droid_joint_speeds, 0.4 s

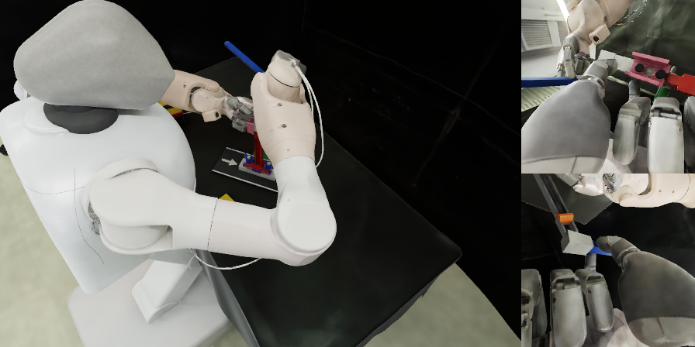R joints 85 -43 16 107 -70 14 -32, 474 31 352, 5 61 -79, -98 -11 -15, 11, tips -41 -87 195, -39 -105 194, -22 -78 97, -3 -80 91, 16 -85 80. L joints 52 -45 19 86 -14 28 7, 424 24 240, -31 -86 41, 64 -51 -58, 33, tips -45 76 196, -43 118 196, -25 78 97, -3 80 93, 15 86 83. Camera -18 -594 950, 36 49 -79, 80 -61 -1

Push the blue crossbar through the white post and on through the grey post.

[0.93, -0.19, -0.89, 0.52, 0.97, -0.21, -0.09, 1.00, 0.000, 0.000, 0.000, 0.000, 0.000, 0.000, 0.000, 0.000, 0.000, 0.000, 0.000, 0.000, 0.000, 0.000, 0.000, 0.00, 0.00, 0.00, 0.00, 0.00, 0.00, 0.00, 0.64, 0.000, 0.000, 0.000, 0.000, 0.000, 0.000, 0.000, 0.000, 0.000, 0.000, 0.000, 0.000, 0.000, 0.000, 0.000]
